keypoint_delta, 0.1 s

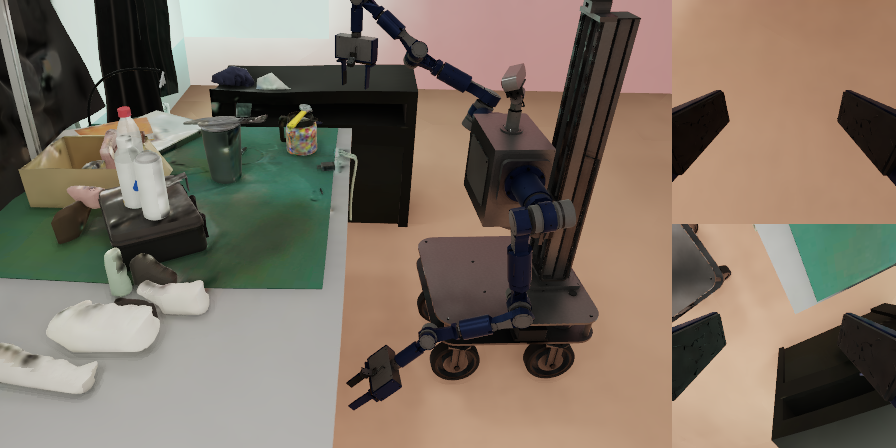R 73 713 2093, 0 100 -1, -87 0 49, 86. L 53 1425 1228, -73 68 -7, -5 5 100, 86. Base. Head -26 20. Camera 911, 0 54 84, 100 0 0

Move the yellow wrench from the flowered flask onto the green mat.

R500500500500500500500500499 L500500500500500500500500500 B509503511
